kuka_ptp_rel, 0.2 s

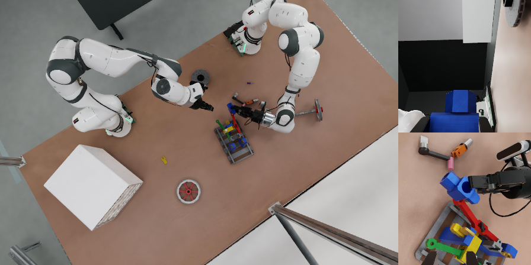R joints -1 -27 66 -143 52 161 -97, 282 -27 299, 33 48 -81, 76 38 53, 27. L joints -5 49 -20 -100 -50 83 -123, 336 128 149, -81 -58 -3, 4 0 -100, 44. Camera 547 -258 1466, -16 9 -98, 56 83 -1

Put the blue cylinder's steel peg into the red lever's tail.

R: PTP_REL {A1 0.03, A2 0.06, A3 -0.07, A4 -0.05, A5 0.00, A6 0.05, A7 -0.06}
R: GRIP(26.6)
L: PTP_REL {A1 -0.20, A2 0.72, A3 0.16, A4 0.44, A5 0.18, A6 0.02, A7 0.43}
L: GRIP(3.7)
